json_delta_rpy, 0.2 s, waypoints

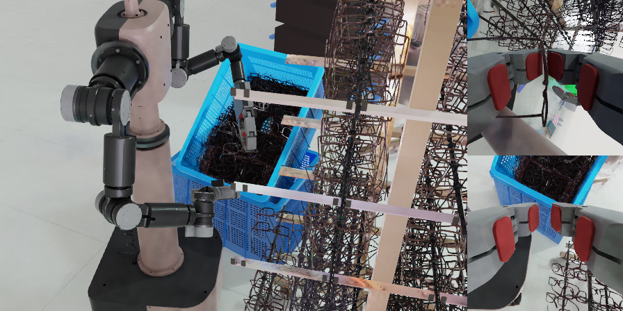R 279 -48 661, 5 80 -59, 99 3 13, 24. L 357 144 717, 22 -78 -59, 20 -56 81, 8. Camera 448 -1503 1821, -8 82 -56, 100 10 0

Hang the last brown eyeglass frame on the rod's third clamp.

{"right": {"position": {"x": -2.9, "y": 4.9, "z": 4.9}, "rotation": {"roll": 0.4, "pitch": -0.4, "yaw": 0.9}, "grip": 0.26}, "left": {"position": {"x": -2.9, "y": -7.3, "z": 1.8}, "rotation": {"roll": -1.9, "pitch": -1.5, "yaw": -0.5}}}
